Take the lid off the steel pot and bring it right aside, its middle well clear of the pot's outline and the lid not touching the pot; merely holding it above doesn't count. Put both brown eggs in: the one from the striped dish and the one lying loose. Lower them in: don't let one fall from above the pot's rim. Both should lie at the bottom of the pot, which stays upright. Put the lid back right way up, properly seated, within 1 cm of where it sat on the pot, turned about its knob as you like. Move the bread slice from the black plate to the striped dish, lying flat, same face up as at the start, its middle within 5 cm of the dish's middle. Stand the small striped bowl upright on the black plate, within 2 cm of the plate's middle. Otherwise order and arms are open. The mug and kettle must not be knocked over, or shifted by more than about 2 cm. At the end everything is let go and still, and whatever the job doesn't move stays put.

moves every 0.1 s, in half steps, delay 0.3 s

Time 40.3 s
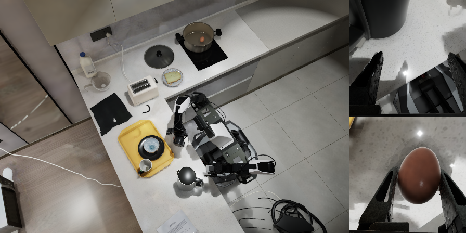C563 R506991446482598508539499592044 L552966380426566514499479598073

R497428514496498494490
R493412532495502493490
R478424579498510490490
R465444613499516488490
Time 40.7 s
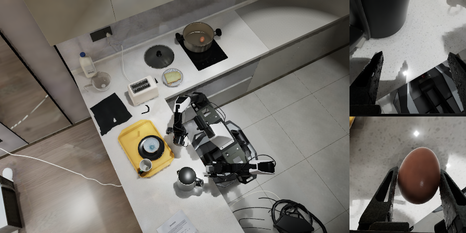C563 R506986448484598511538496592044 L552966380426566514499479598073

R455462641507520490490
R456466644508522493490
R461474644509524496490
R465478644508524497490
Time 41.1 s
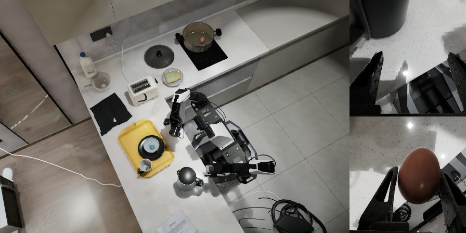C563 R501976467493599514544490589044 L552966380426566514499479598073

R472482645509524500490
R478484646513526502490
R488484648514526503490
R493486647514528503490
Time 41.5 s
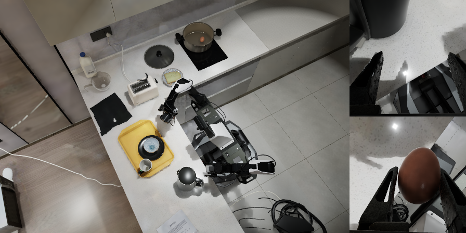C563 R494974495501597523553480582044 L552966380426566514499479598073

R502484647515530505490
R506482647515532505490
R512478645517532506490
R514476644518532509490
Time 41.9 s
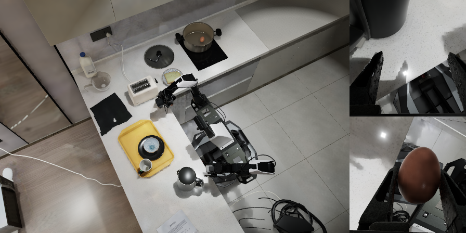C563 R493972527506594533566471570044 L552966380426566514499479598073

R520472642516532508490
R524468642515532510490
R527466641515528510490
R531466643515526510490
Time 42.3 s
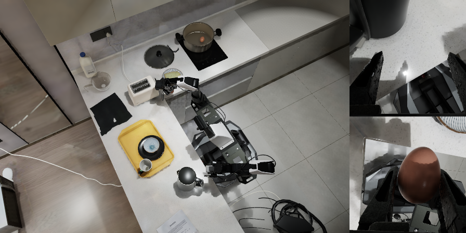C563 R495968551509591540576468556044 L552966380426566514499479598073

R534464641514524512490
R537460640516522513490
R545460637516520513490
R548462636513516513490
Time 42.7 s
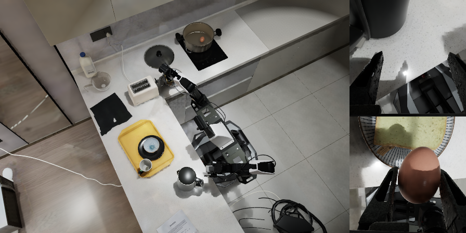C563 R500962577509588547585469542044 L552966380426566514499479598073

R554464637513514513490
R558464637514514512490
R564470635513512513490
R564474635513508513490
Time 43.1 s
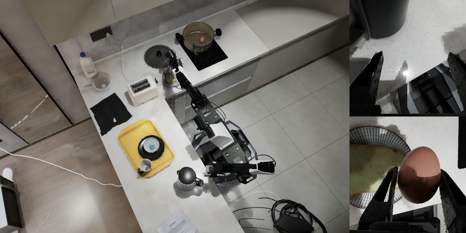C563 R508954603505583556591474531044 L552966380426566514499479598073

R571482635513508513490
R571488635512508515490
R575498635512506515490
R574506636512504515490
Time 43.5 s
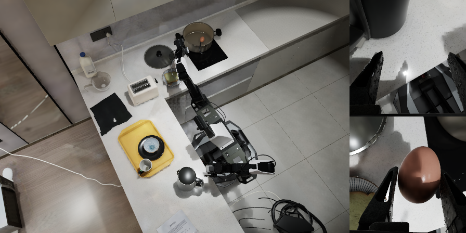C563 R518947628500577564595480524044 L552966380426566514499479598073

R575524635510504516490
R574536634509502518490
R571558630507502517490
R570572627507502517490
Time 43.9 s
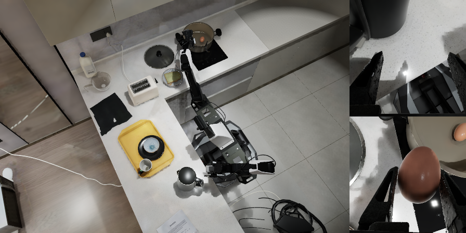C563 R530945653493569572597488521044 L552966380426566514499479598073

R561592618503502517490
R556606611503502517490
R542610586499502511490
R533610564496502507490
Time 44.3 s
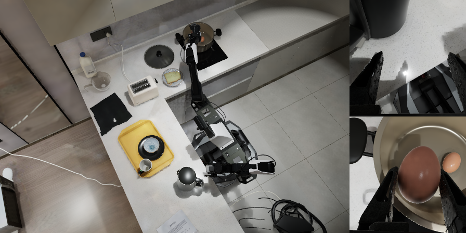C563 R541954677485563576598498521044 L552966380426566514499479598073

R516592539494500504490
R501572525492498498490
R490560515491498495490
R486556511492498494490
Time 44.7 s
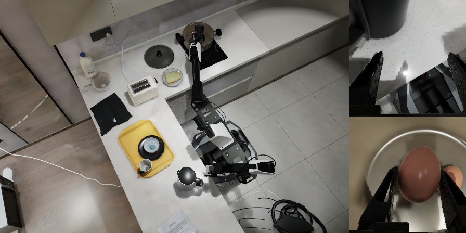C563 R548972690483562576598504519044 L552966380426566514499479598073

R488552505490498493490
R488548505489498495490
R493530505495498497515
R497512505500498500515
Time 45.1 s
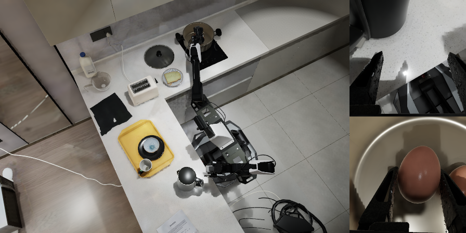C563 R546982692484568572598502520044 L552966380426566514499479598073

R499502502500500500512
hold
R497496501
hold
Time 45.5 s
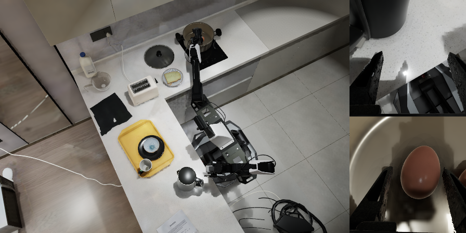C563 R545986693484570570598502520057 L552966380426566514499479598073

hold
hold
hold
R503476499505500503500
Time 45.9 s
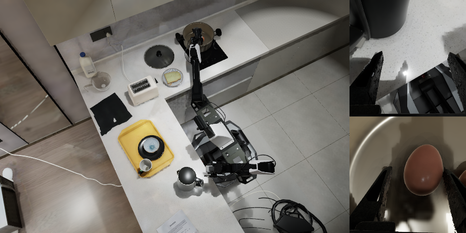C563 R545986693484570570598502520057 L552966380426566514499479598073

R508454497511500505500
R509414491516502508500
R509382487521504511500
R478364473521502508519
R448362460517500506519
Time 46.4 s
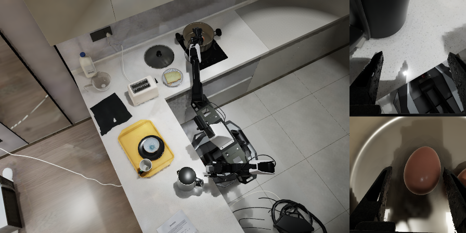C563 R547979692482565574598504519057 L552966380426566514499479598073

R410384448517498502510
R387408440517498497500
R370446430513496496500
R366464428512494495500
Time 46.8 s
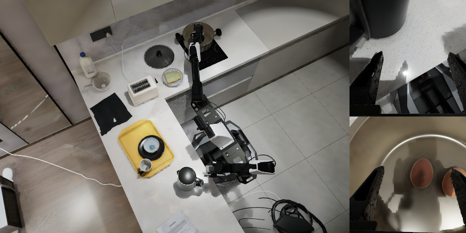C563 R541960686482557580598507517076 L552966380426566514499479598073

R370486421512494495500
R373498420513494496500
R376512417510494498500
R381518417509494500500
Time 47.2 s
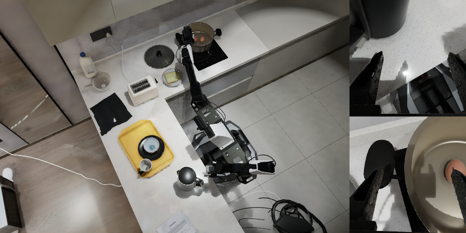C563 R518955674484551584598502518076 L552966380426566514499479598073

R386526415511494501500
R387532414510492503500
R390540413510492503500
R393544414510492503500
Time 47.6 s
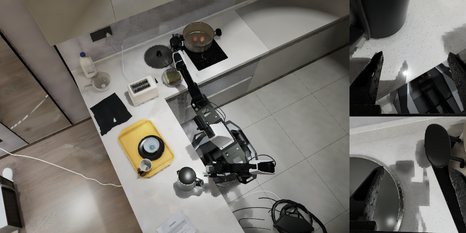C563 R494961657483544588598500519076 L552966380426566514499479598073

R405548423510490503500
R418546432508492502500
R445538450504494502500
R460530464502494501500
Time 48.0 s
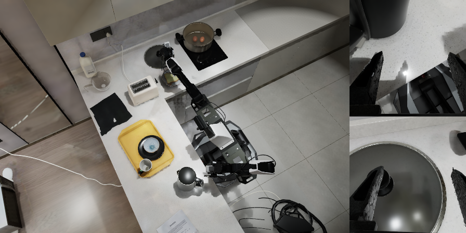C563 R475969643479536591597500523076 L552966380426566514499479598073

R482516482
R495508493
R501504498
R503504499
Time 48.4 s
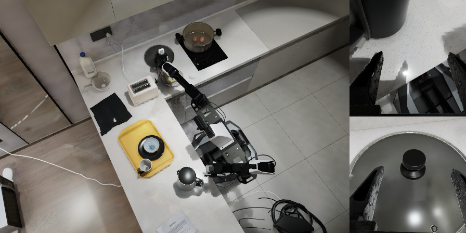C563 R468972637476534591597501525076 L552966380426566514499479598073

R502504501
hold
hold
hold
hold
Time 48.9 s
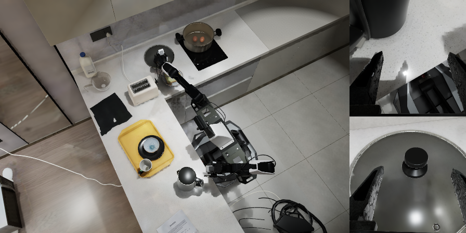C563 R468973637476535591597501525076 L552966380426566514499479598073

hold
R495508513
R493516528
R490528542
R488532550
R490536555
R490536555
R495534545
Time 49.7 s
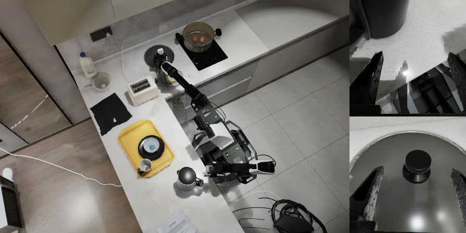C563 R465976643476534591597501525076 L552966380426566514499479598073

R497528537
R499516520499500497460
R500508509501500498460
R501502503500500500460
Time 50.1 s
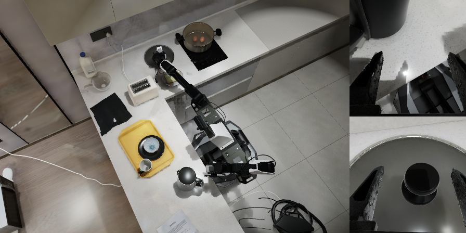C563 R463982651476534591597501525069 L552966380426566514499479598073

R499500502500500500460
R497498501500500500460
R497498501500498500460
R497498501500498500460
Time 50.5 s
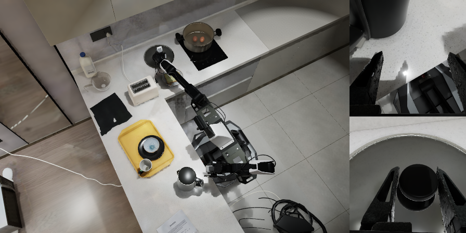C563 R464983652477534591597500524041 L552966380426566514499479598073

hold
R498478499
R498456499
R500422500
R497388501
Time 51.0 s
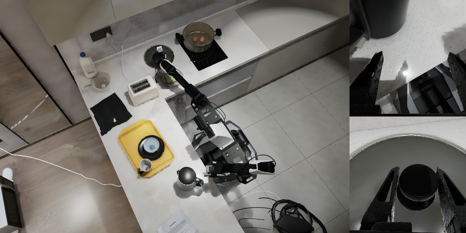C563 R464983652477535591597500525041 L552966380426566514499479598073

R492358503511500505490
R485330503517498511490
R492310503519496512490
R508304502520496510490
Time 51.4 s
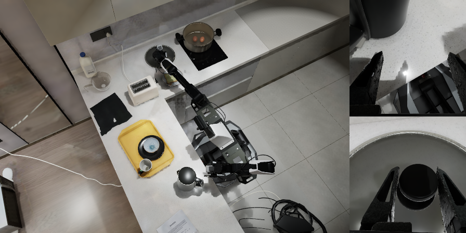C563 R466977651480544587597497524041 L552966380426566514499479598073

R546322516518502509490
R571340529518506509490
R594378545517512506490
R604404555515514505490
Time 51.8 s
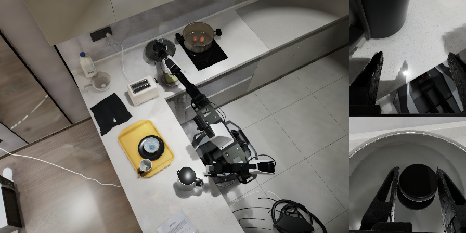C563 R469954653477543588597499526041 L552966380426566514499479598073

R607430559513512505490
R611446563512514504490
R616456563512514504490
R617458561513512502490
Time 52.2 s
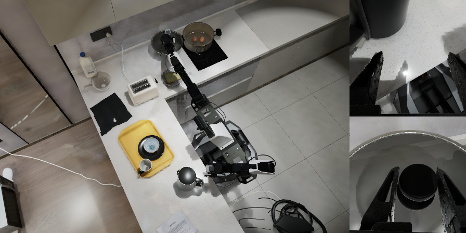C563 R488942662483541590598500518041 L552966380426566514499479598073

R619456558513512502490
R620456556513514502490
R619458553513514500490
R619462553513512500490
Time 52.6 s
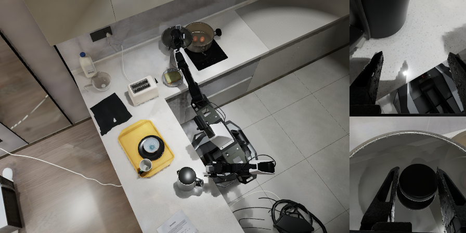C563 R513942675492541591600501509041 L552966380426566514499479598073

R620472552513510500490
R622478551512510499490
R607486545512510499490
R594490541512510499490
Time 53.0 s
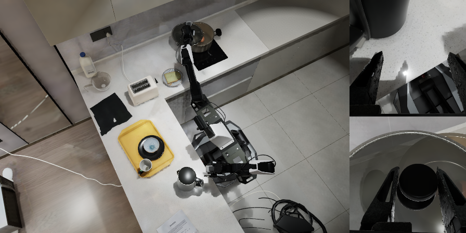C563 R533942683497540591600501503041 L552966380426566514499479598073

R563486530512506499490
R542478523512502499490
R518464514514500498490
R503450508515498497490
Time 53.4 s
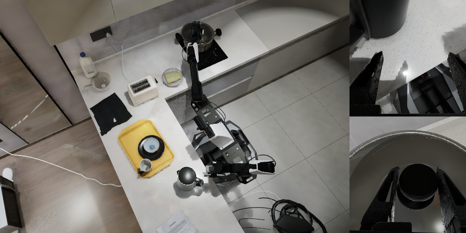C563 R551948690503541591600502495041 L552966380426566514499479598073

R496444504515498497490
R496442503515498497490
R496444503515498497490
R496444503514500498490
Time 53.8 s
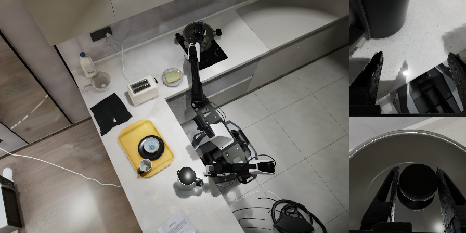C563 R554951691503542591600502495041 L552966380426566514499479598073

R497450501512500499490
R496462500510500498490
R496478500
R498494499
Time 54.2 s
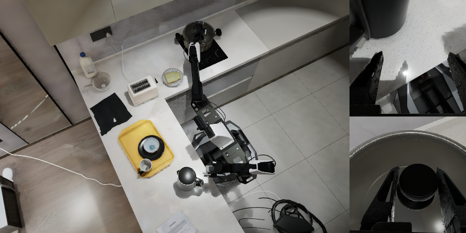C563 R554945692503537593600501496041 L552966380426566514499479598073

R501504498
R503506499
hold
hold
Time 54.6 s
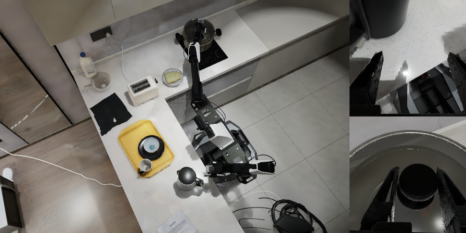C563 R553943692504535594600501496041 L552966380426566514499479598073

hold
R498508504
R496516504
R496528504
R494542504
R498550504
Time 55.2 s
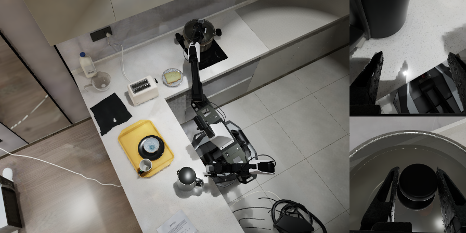C563 R553943692504534594600500496041 L552966380426566514499479598073

R501550503
R502546501
R500540500
R499528502497500501526
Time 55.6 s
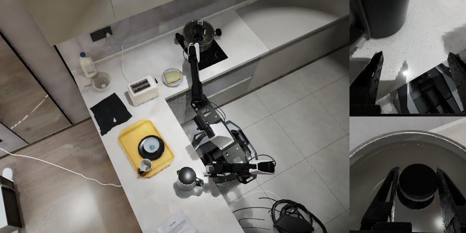C563 R553949692504534594600500496041 L552966380426566514499479598073

R499518502497498501526
R500520500496500500521
R506542496488502501500
R506552496486502502500
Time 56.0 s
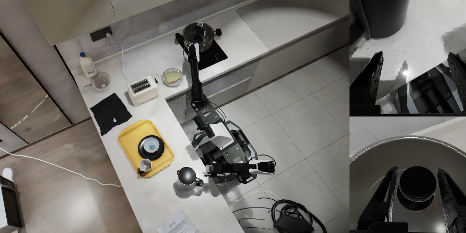C563 R552948693503530595600500497063 L552966380426566514499479598073

R505554498486502502500
R505544498488502501500
R505532498492500503500
R500520500
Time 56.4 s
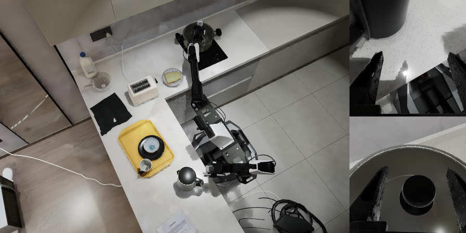C563 R552948692504531595600500496066 L552966380426566514499479598073

R498508499
R498506499
hold
hold
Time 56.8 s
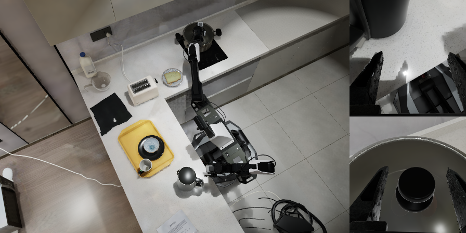C563 R553952693504533594600500496066 L552966380426566514499479598073

hold
R500488487500500500536
R497476474500500500536
R497448453501500498521
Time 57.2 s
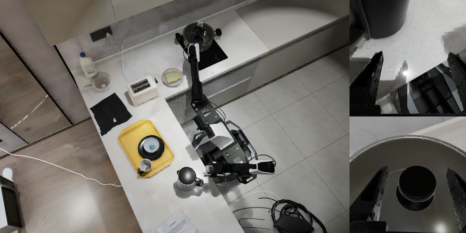C563 R553952692504534594600500496066 L552966380426566514499479598073

R492422440
R495410435507500499500
R494412436506500501500
R496432451
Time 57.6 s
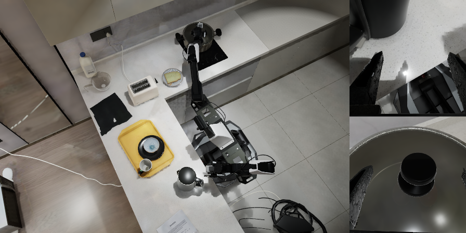C563 R553950685504537593600500496101 L552966380426566514499479598073

R496446464
R499468479
R501482489
R502488496
